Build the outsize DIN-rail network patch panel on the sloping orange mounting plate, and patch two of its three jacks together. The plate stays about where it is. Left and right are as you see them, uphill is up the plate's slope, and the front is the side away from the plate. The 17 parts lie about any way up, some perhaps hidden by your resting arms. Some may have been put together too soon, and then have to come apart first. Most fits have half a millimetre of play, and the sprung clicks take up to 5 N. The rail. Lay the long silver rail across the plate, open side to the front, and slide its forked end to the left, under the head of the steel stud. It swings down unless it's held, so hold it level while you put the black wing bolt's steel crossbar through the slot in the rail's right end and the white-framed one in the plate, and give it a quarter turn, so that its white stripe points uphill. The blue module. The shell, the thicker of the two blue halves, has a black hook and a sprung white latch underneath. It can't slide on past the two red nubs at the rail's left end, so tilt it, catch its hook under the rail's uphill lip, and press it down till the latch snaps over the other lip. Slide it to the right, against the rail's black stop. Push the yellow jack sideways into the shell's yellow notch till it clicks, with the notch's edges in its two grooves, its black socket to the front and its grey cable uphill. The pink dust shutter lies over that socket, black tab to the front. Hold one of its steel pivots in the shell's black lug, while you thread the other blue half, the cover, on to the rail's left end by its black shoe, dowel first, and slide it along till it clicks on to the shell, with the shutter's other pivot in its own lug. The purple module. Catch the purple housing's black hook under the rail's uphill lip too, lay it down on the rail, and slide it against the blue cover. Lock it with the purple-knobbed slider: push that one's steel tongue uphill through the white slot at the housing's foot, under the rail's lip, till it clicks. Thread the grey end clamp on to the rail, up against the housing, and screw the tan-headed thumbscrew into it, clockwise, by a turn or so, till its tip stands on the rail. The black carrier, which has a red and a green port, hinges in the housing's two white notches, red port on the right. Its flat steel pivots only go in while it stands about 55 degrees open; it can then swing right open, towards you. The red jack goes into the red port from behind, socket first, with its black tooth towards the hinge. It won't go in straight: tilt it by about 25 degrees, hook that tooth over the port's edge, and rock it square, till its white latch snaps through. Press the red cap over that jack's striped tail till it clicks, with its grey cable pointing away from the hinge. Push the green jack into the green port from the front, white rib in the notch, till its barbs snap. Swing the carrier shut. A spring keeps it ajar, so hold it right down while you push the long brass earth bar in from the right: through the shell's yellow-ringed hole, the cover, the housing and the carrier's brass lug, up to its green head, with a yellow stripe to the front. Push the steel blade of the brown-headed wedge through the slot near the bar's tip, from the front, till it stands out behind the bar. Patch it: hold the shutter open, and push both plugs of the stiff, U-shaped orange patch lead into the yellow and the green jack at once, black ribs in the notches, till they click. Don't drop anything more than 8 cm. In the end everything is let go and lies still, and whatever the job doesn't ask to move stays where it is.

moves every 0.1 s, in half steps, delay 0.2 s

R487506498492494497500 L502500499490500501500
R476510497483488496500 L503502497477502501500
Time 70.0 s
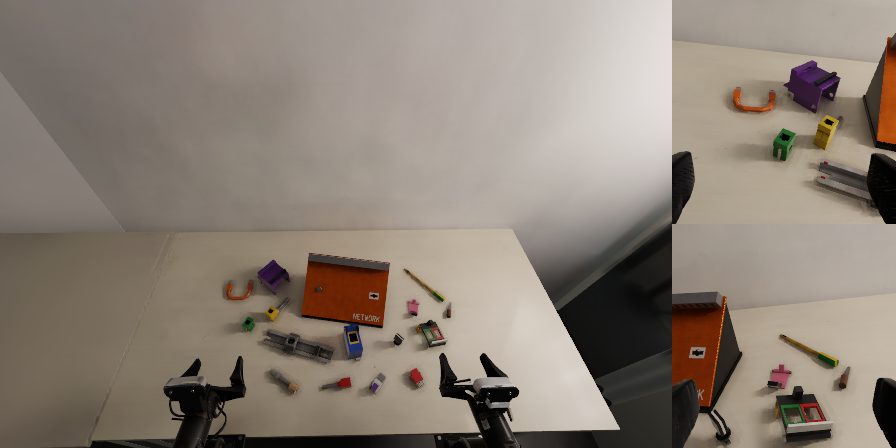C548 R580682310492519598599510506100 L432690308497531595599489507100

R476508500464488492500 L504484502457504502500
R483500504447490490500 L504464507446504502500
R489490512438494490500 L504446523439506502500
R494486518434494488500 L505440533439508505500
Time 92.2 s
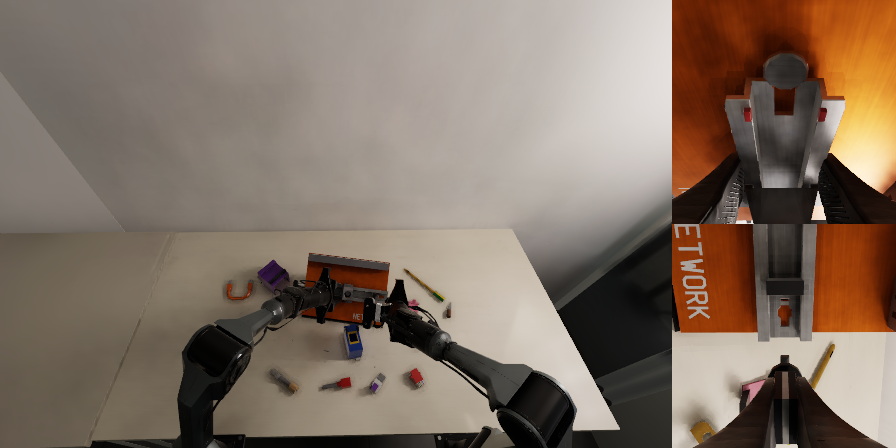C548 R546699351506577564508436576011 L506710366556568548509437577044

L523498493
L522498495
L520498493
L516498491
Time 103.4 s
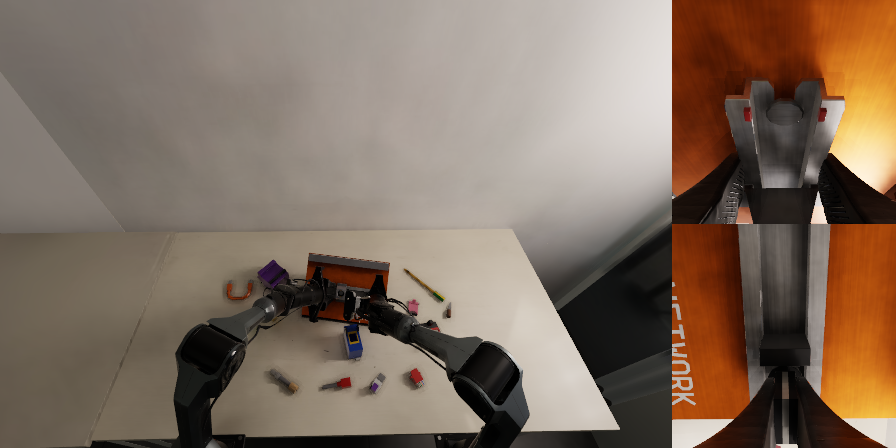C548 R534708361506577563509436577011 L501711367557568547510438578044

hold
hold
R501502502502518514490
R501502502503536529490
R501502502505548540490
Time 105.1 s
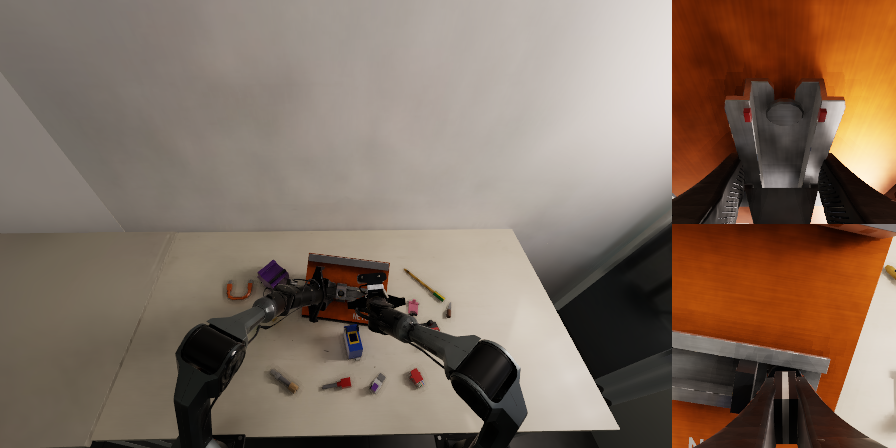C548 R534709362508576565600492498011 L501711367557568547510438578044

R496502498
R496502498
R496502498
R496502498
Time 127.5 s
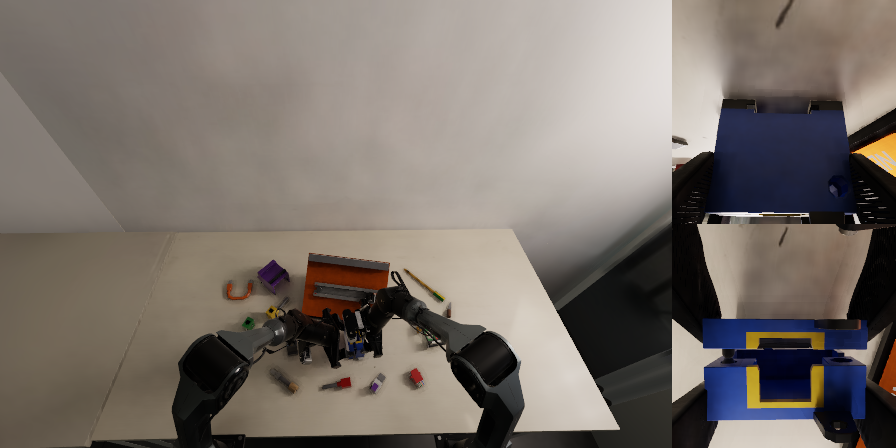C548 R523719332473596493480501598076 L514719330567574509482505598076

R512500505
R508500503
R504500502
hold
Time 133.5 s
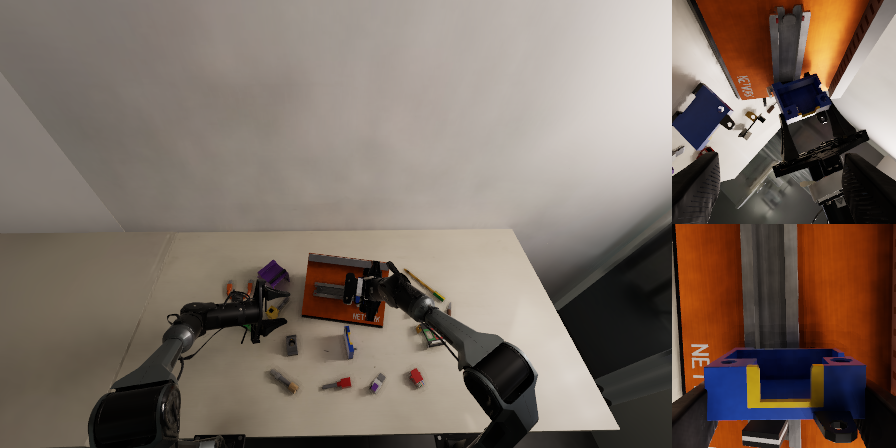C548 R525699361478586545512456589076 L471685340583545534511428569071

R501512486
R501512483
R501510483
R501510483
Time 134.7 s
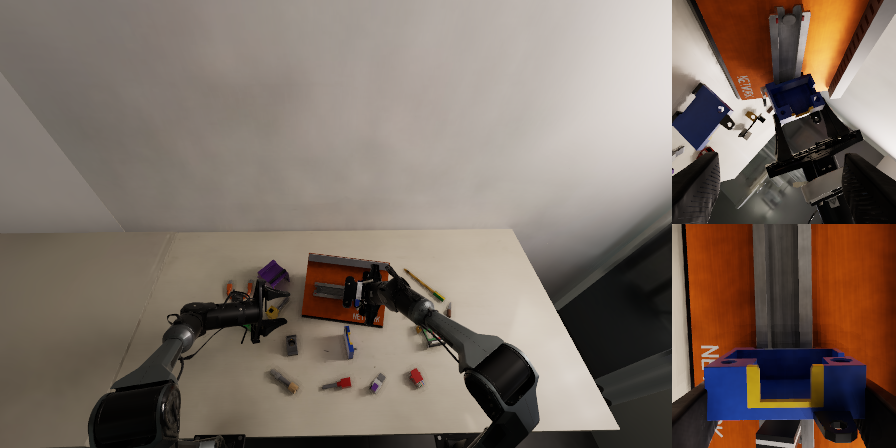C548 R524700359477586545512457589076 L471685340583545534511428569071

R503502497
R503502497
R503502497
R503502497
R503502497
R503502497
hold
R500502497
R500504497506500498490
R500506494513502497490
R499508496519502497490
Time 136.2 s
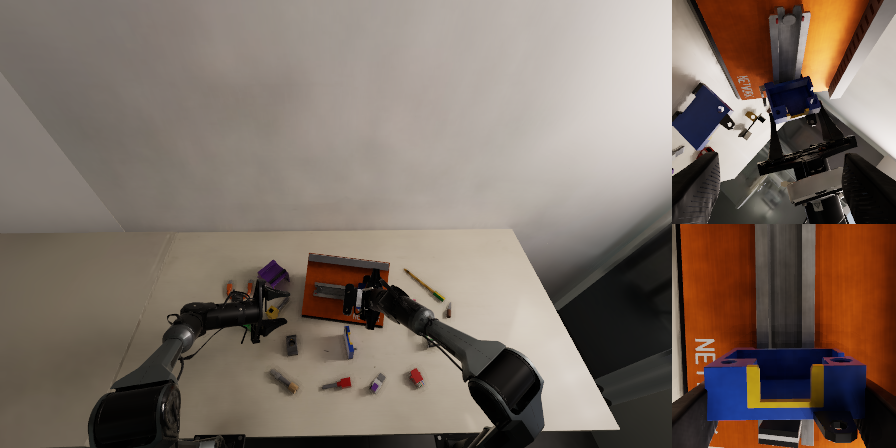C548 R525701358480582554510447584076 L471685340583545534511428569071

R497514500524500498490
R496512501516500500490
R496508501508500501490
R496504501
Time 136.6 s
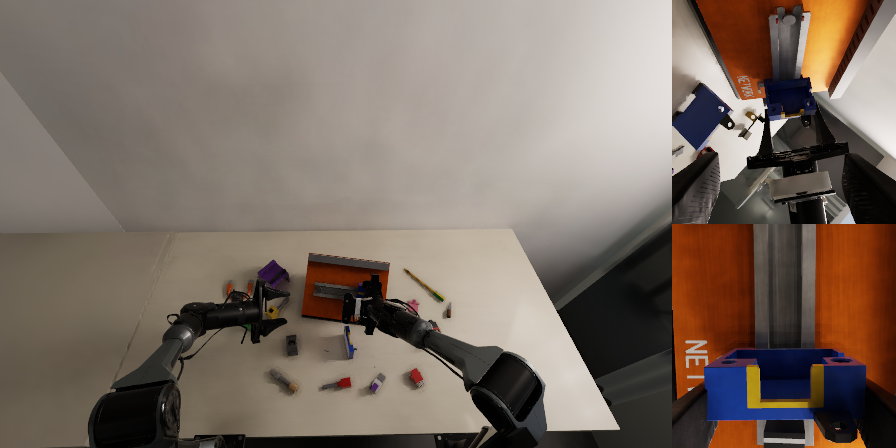C548 R525703357481576563509438578076 L471685340583545534511428569071

R496506501
R496506501
R496504501
R496504501
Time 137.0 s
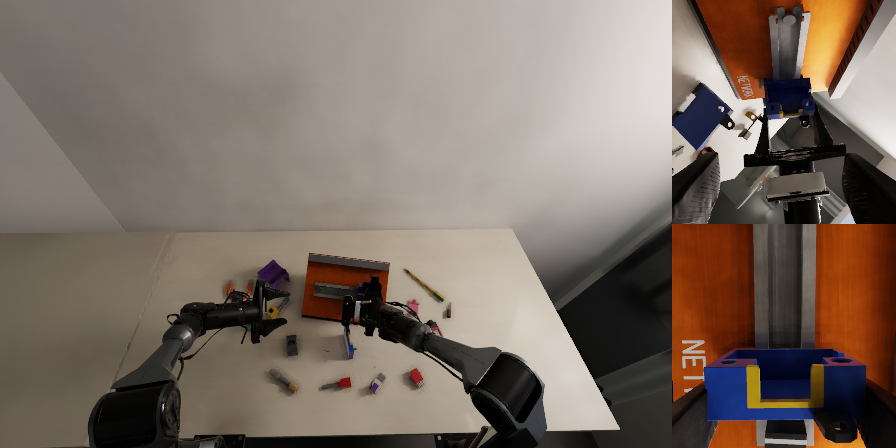C548 R525703357482573566508434575076 L471685340583545534511428569071

R496504501
R496504501
R496504501
R496504501
R496504501
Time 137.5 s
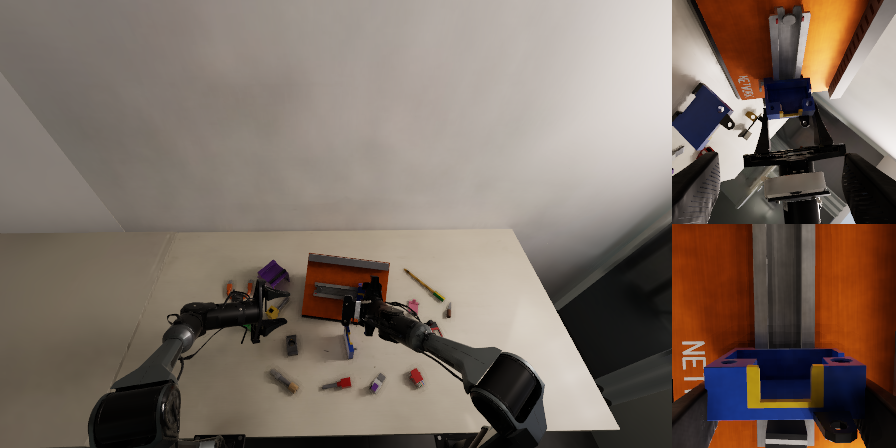C548 R525703357482573566509435575076 L471685340583545534511428569071

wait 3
R500500500497500500490
R501496502496500501490
R501494502493500501490
R503490500491500502490
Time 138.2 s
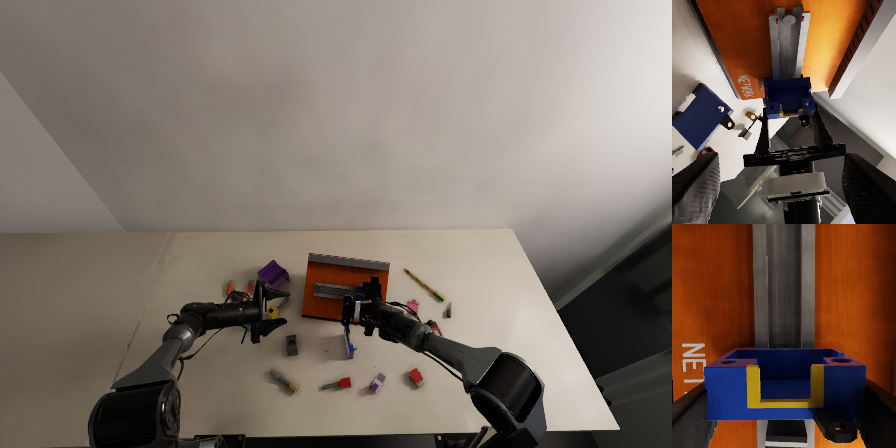C548 R525703357481573566509435575076 L471685340583545534511428569071

R502492499494500500490
R502494499
R503494497
R503494497
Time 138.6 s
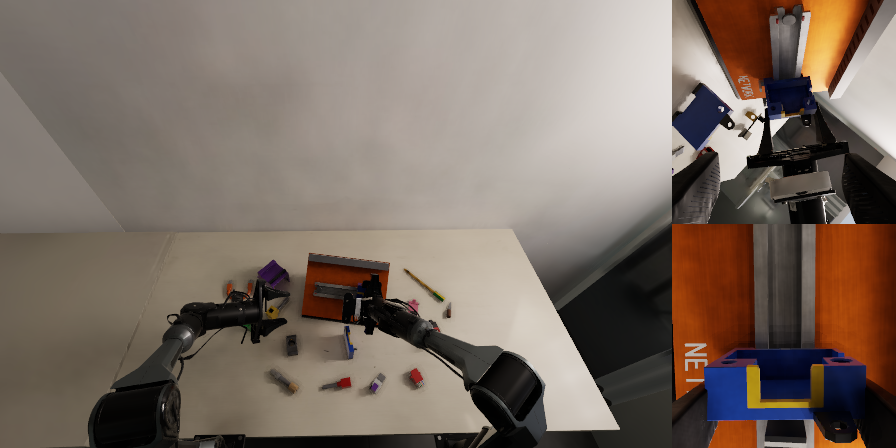C548 R525703357480575563509438578076 L471685340583545534511428569071

R503494497
R502494499
R502494499
R502496499
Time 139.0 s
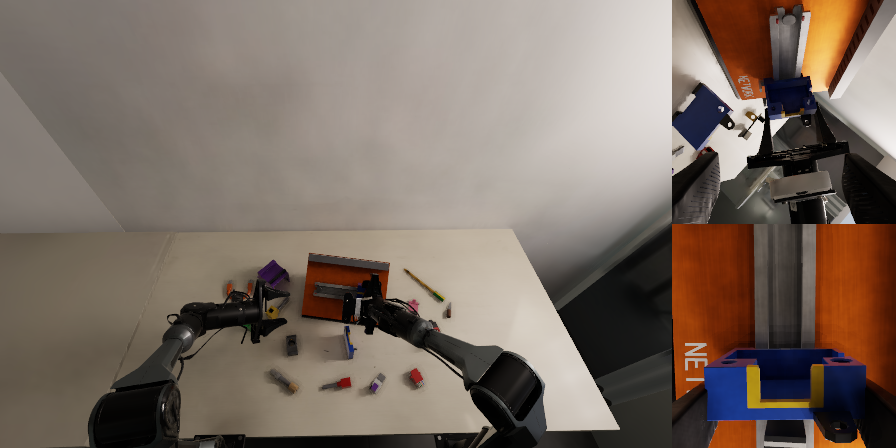C548 R525703358480576562508438578076 L471685340583545534511428569071

R502496499
R502496499
R502496499
R502496499
R502496499
R502496499
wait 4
R500500500503500500490
R497502500506500500490
R502502499
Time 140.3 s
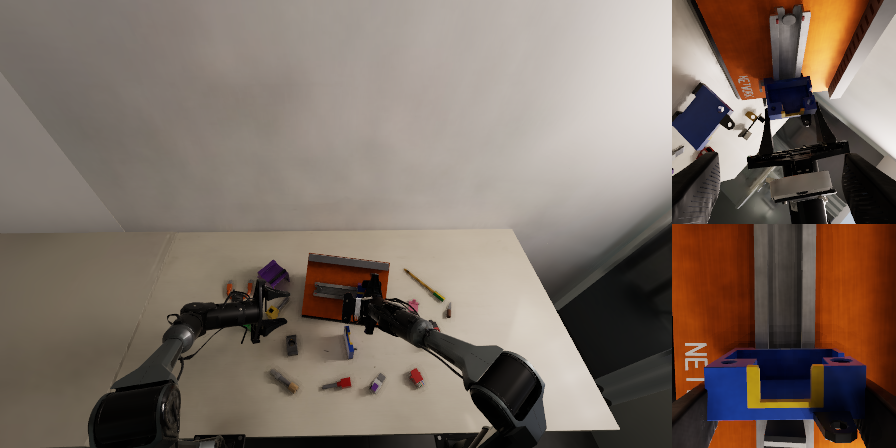C548 R525703358480576562508438578076 L471685340583545534511428569071

R504502499503500497490
hold
hold
hold
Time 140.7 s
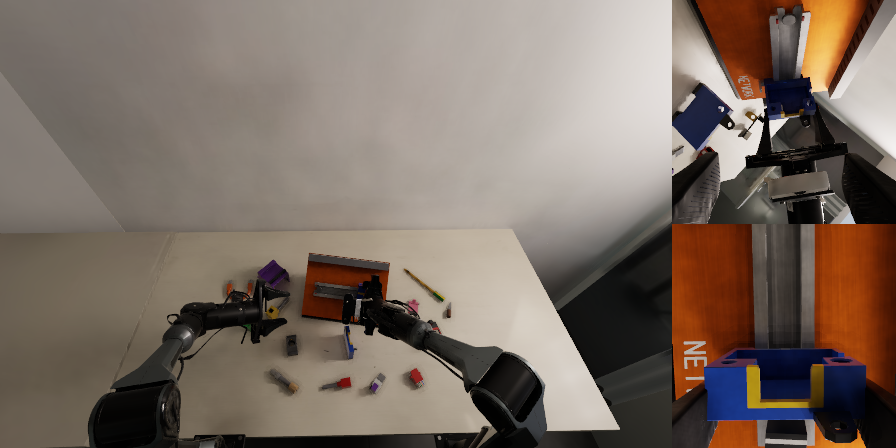C548 R525703357481575564509437577076 L471685340583545534511428569071

hold
R504502502
R507502502501498502490
R507502502
R506502500
R504502502
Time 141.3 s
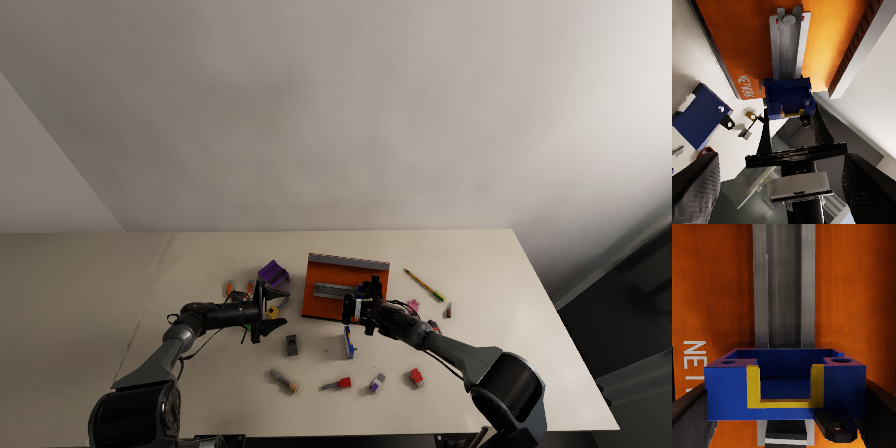C548 R525703357481574564509436577076 L471685340583545534511428569071

R504502502
R504502502
R504502502
R504502502
hold
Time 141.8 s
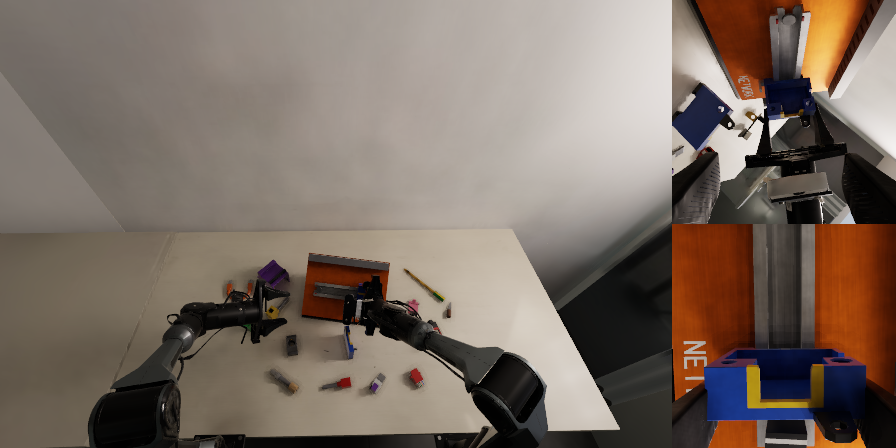C548 R525703357480574564509436576076 L471685340583545534511428569071

hold
hold
hold
R504500499
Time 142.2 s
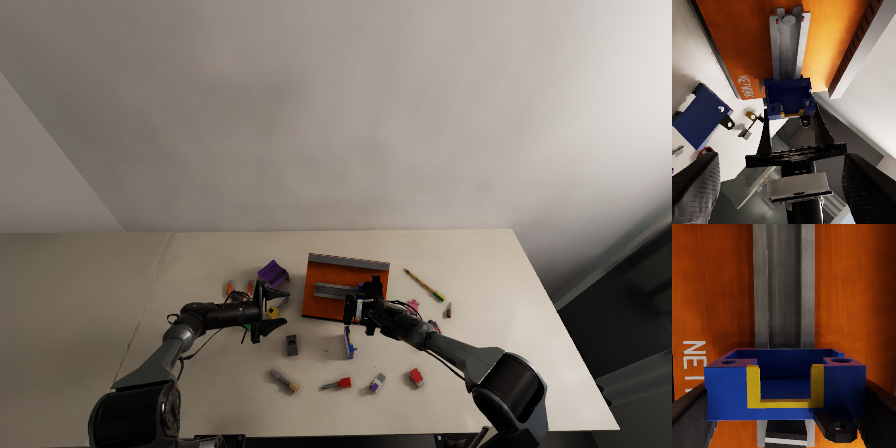C548 R525703357480574564509436576076 L471685340583545534511428569071

R506500500
R506502500
R506500500
R506500500
R506500500
R506500500
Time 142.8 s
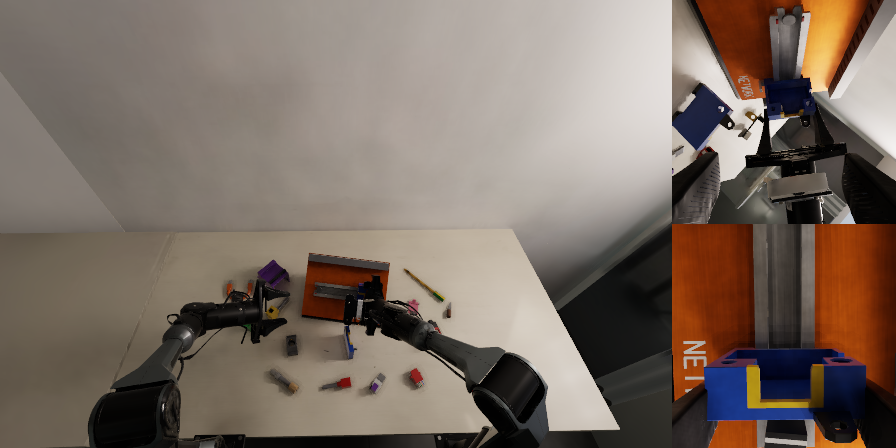C548 R525703357479574564509436576076 L471685340583545534511428569071

R506500500
R506500500
R506500500
R506500500
R504500499
R504502499
R504502499
R504500499
R504502499499502498517
R504500499500502500517
R503500500500502500514
R483498502
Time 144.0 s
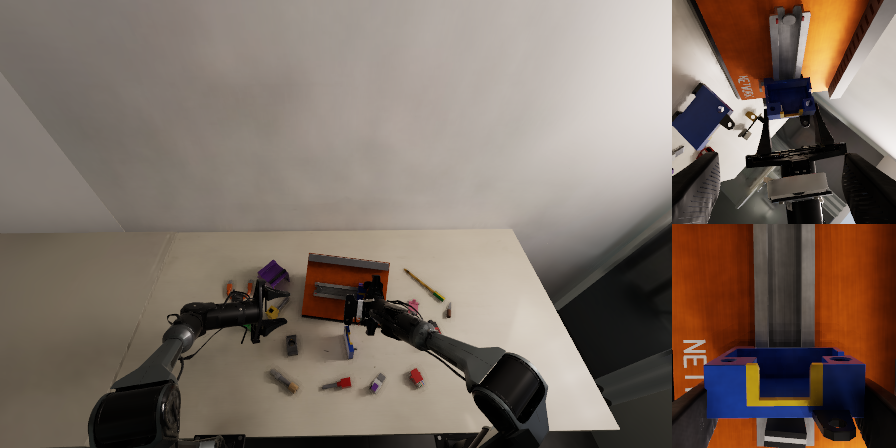C548 R527703357481574564508436577084 L471685340583545534511428569071

R472494501501494507500
R472494501502494506500
R477496501502494506500
R483498502501496504500
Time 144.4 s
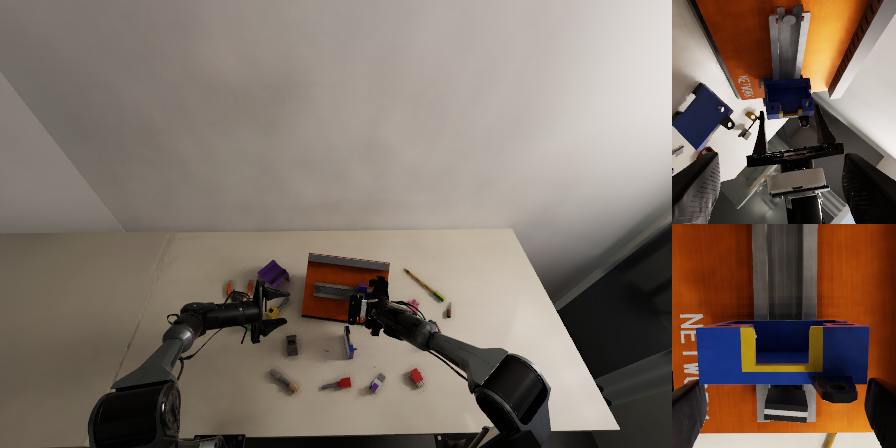C548 R530703357484575564509436577091 L471685340583545534511428569071

R491500502
hold
R500504500
R502504499
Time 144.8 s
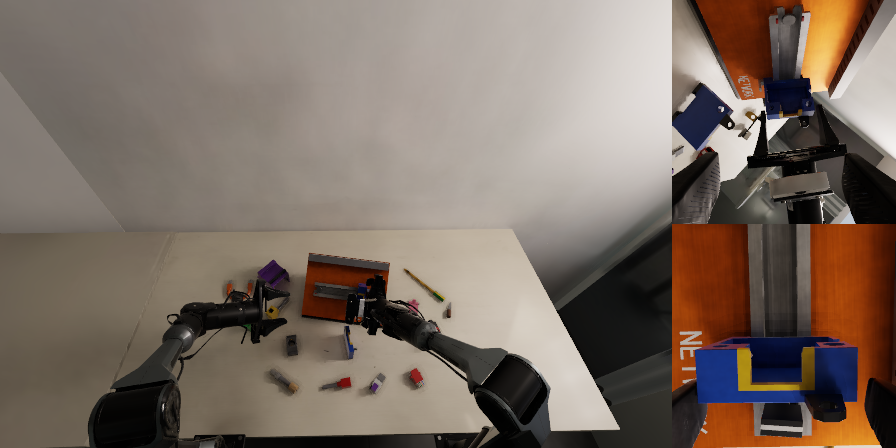C548 R527702357481574565510436576091 L471685340583545534511428569071

hold
hold
hold
R501494492 L503508497508510509500
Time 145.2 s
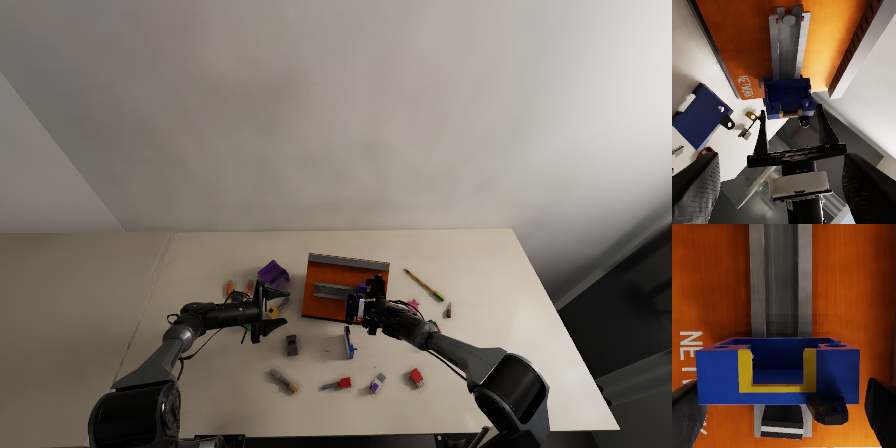C548 R527703357481574564509436576091 L471685340583545534511428569071

R498486483 L506514495516520518500
R504468468 L508526488533542532495
R515450456 L510540484545560546495
R539456451492514507500 L509546479554574551495
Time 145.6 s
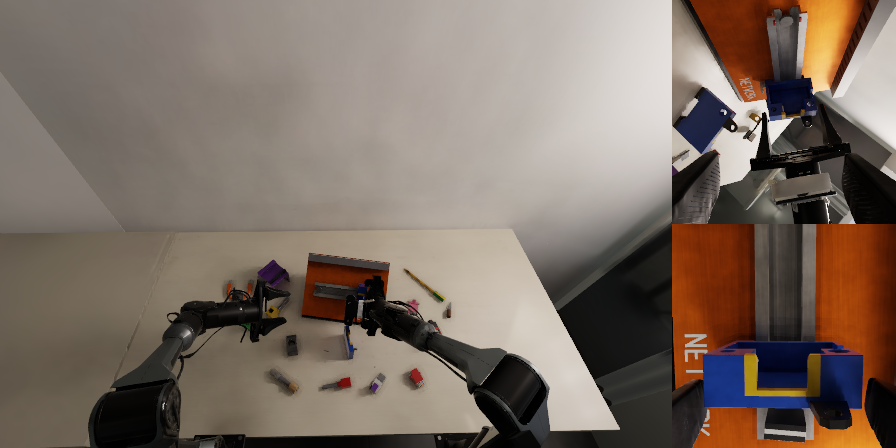C548 R526702356480574564508436576091 L470686340582547532518425564070

R556472449485526510500 L506550479557580554500
R579508448470546520500 L502550480557586551495
R596534449458564528500 L496548483557588548500
R599548444449576536494 L490548485556590547495
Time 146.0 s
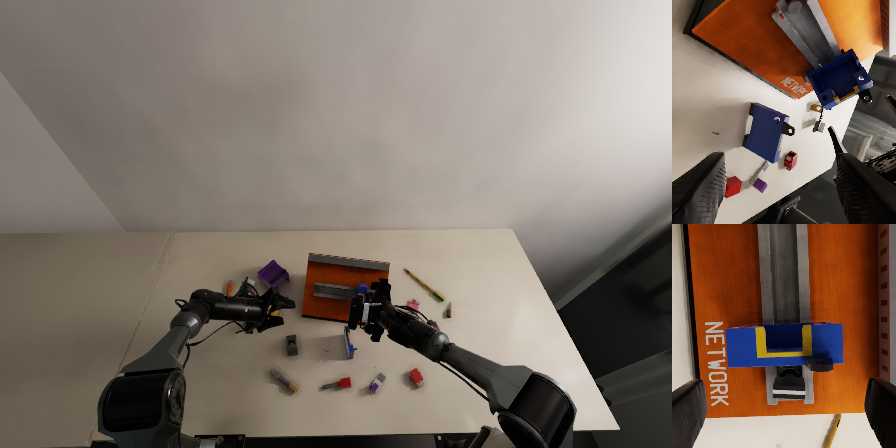C548 R530695349481576563516439578091 L471692339577561518556422528064

R591550437446580541494 L485546489555592545500
R573544432447582546493 L481544493552594542500
R561540427449582549500 L477544498549596542500
R541532425451582550495 L474540504548598541494
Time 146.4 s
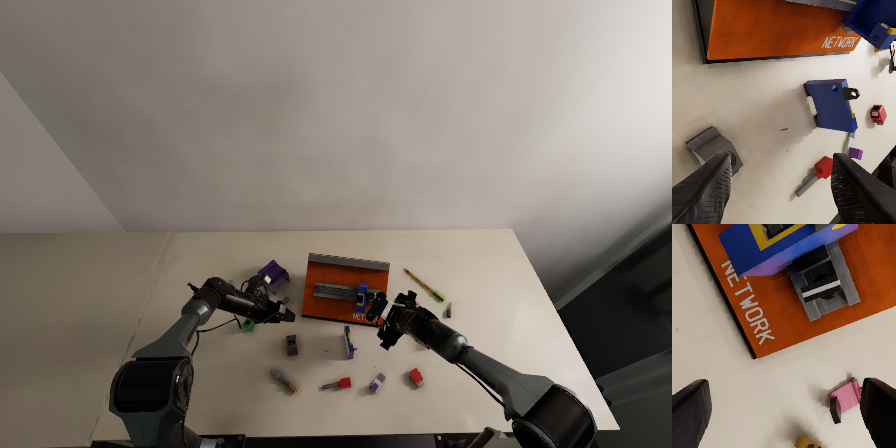C548 R544702341488587547556467576085 L469699338565576505574439473058

R531526426452580552500 L471538506545598540494
R515516432452580554500 L468534512542600540494
R505508435453578556500 L465532517540602540500
R493498443456578559494 L464528526535602538500
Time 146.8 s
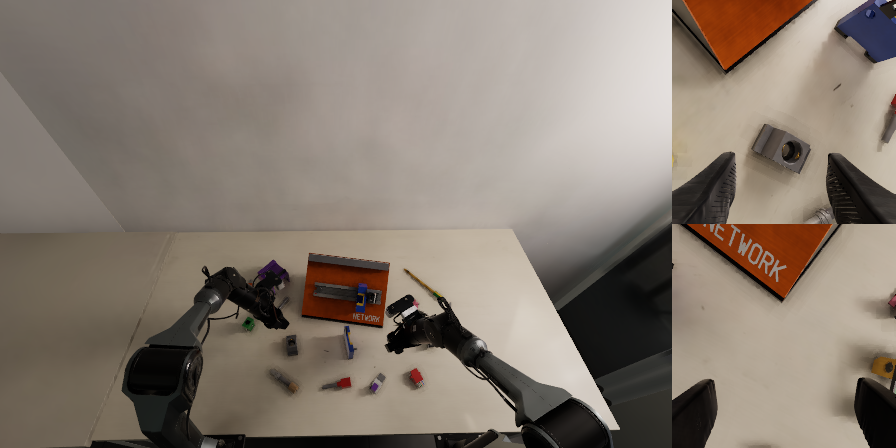C548 R550707331482593532586499551080 L465704340550587498561464429053

R485490449458578562494 L462526530534604539500
R479478463461576565494 L463522534530604541500
R475470471462574567500 L463518537527604540500
R474458485466572568500 L464514541523598539500
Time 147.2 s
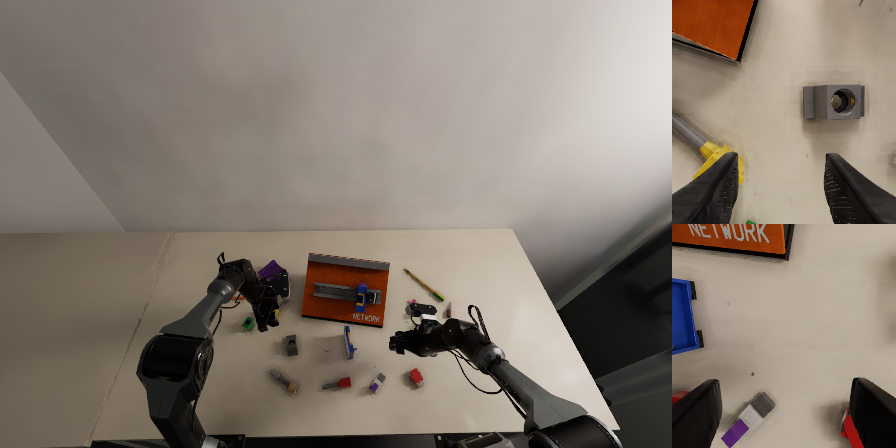C548 R550707322462590521592539500074 L459708345526596497511494401050

R475450495469572571500 L467514541520594538500
R481440508473572573500 L476516531513568528500
R487432522477572575500 L486520520507546520500
R498426531483570575500 L493514514505522512500
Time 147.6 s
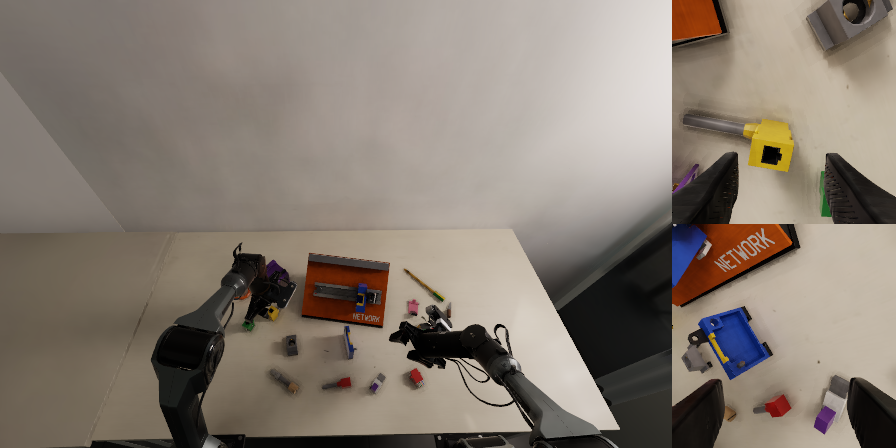C548 R547701322442577528564564457071 L454711352507600501460503409050

R508422538487568577500 L498508510505512506500
R513432531494554563500 L501504507505506503500
R512444524498540549500 L502502506504506502500
R506464510499522530500 L501502504
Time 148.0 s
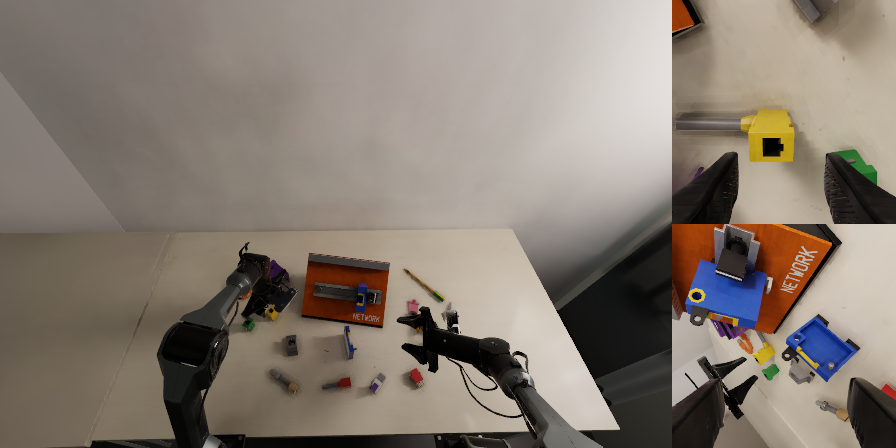C548 R547691328432555548514574435071 L453712353501600501448501414050

R500480500499510517500 L503502503
R496488495499502508500
R493492492500500506500
R493492492500498506500
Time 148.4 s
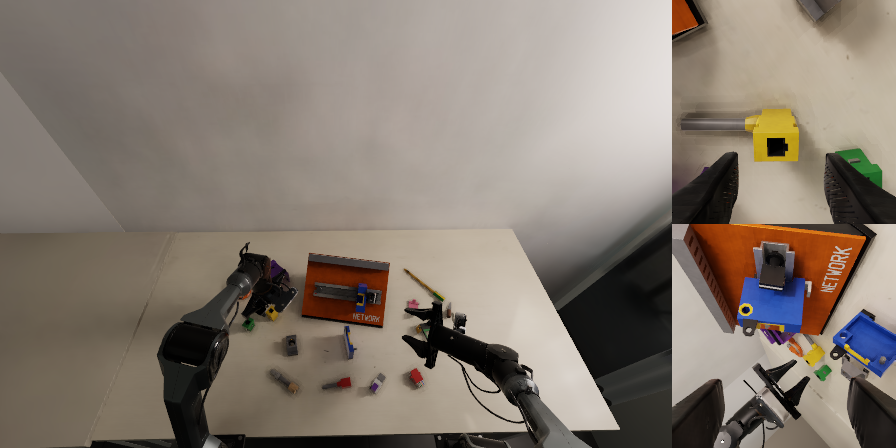C548 R549686332432546557494574433071 L453712353501600502447502415050

R495492491
R495494494
R496496495
hold
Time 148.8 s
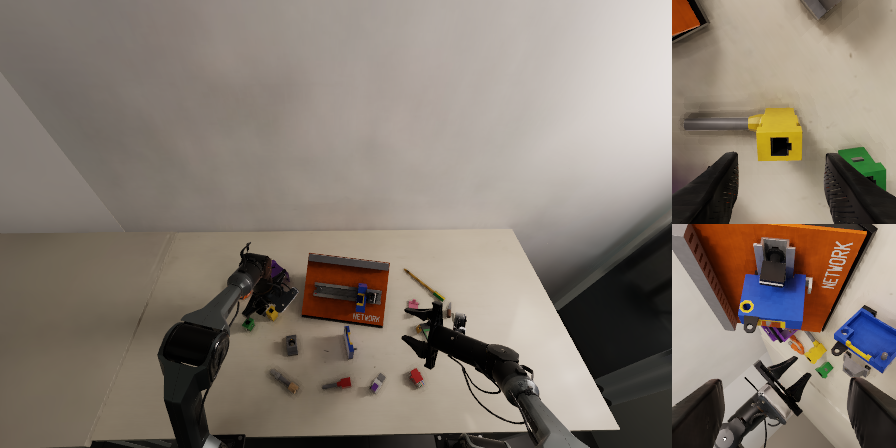C548 R549686331431545557493574433071 L453712353501600503446503416050

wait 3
L501510502500496500500
L501520504500494500500
L501518504
L501518504
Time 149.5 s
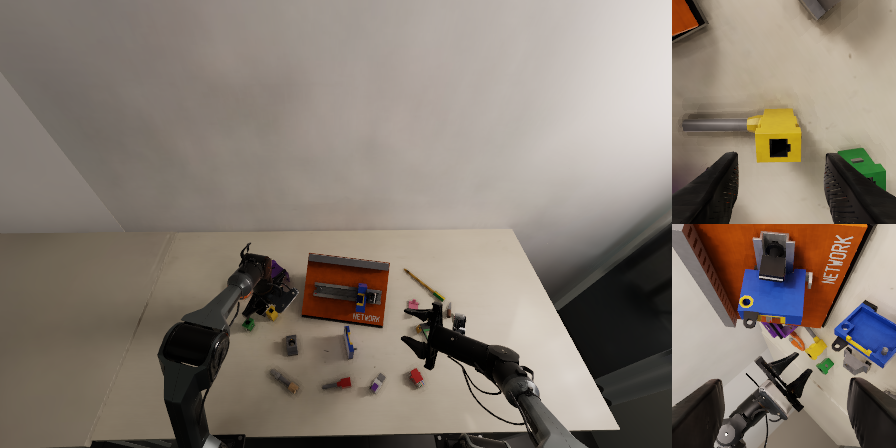C548 R548685331430544556493574433071 L453713353501600503446503416050

L501516502
L501518502
L500520500
L500520500
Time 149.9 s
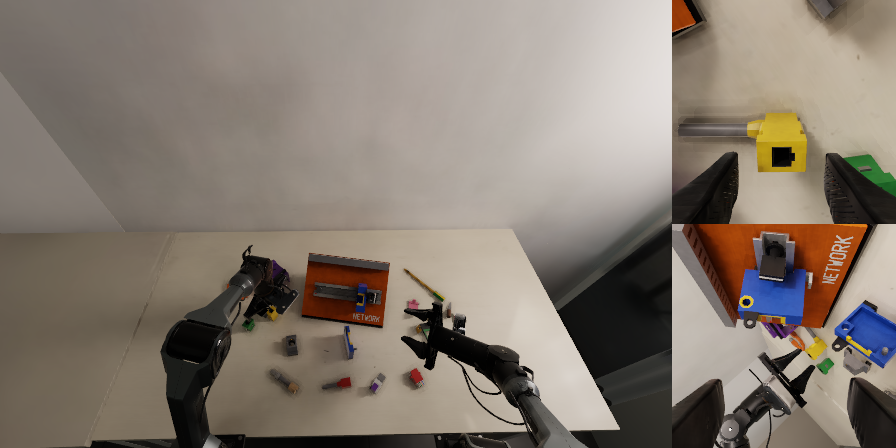C548 R548685331430544556493574433071 L454716354501600503447503415050

L500520500
L500514503
L501508502
hold
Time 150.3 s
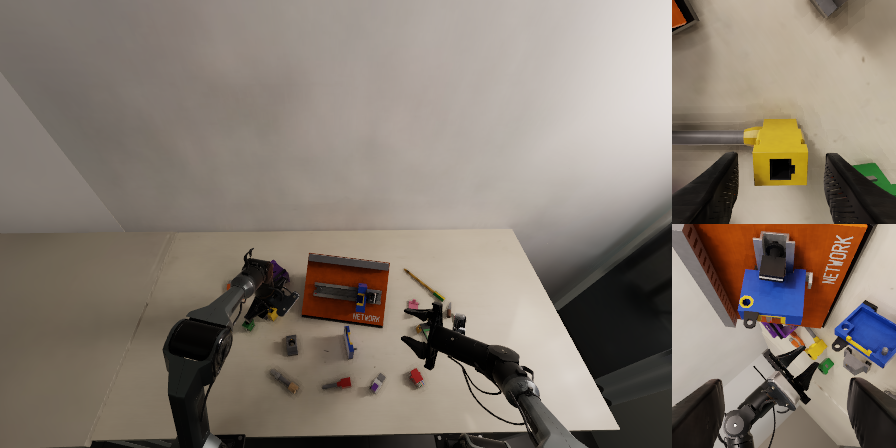C548 R548685331430544556493574433071 L453719354501600502447502415050

hold
hold
hold
hold
hold
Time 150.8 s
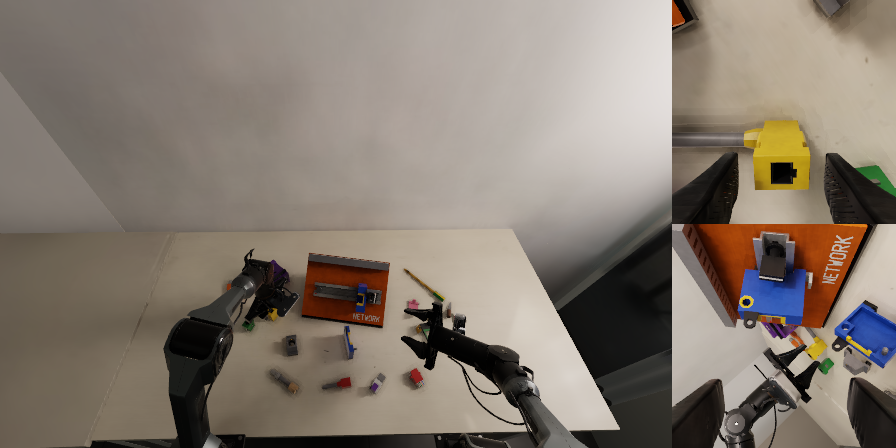C548 R548685331430544556493574433071 L454720354501600503447503415050

hold
hold
hold
L500502500500500500460
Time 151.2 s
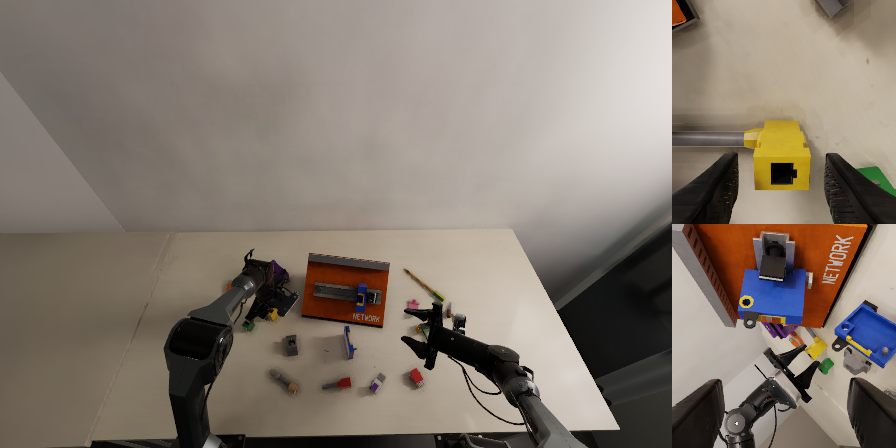C548 R548685331430544556493574433071 L454720354501600503448503415050

L500502500500500500460
L500500500500500500464
L500500500500500500472
L500500500500500500472
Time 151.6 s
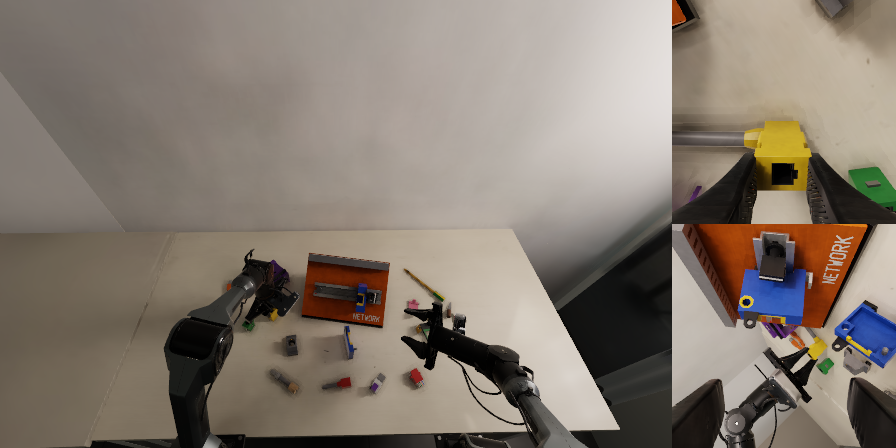C548 R548685331430544556493574433071 L454720354501600503448503415029

L500500500500500500472
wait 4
R493498492505490493500 L499492498
R484496485508480485500 L499482498
R472494471517460467500 L499456496502500499490
R466492461526442451500 L502432496506500498490
R472492455532430439500 L503390485516498497490
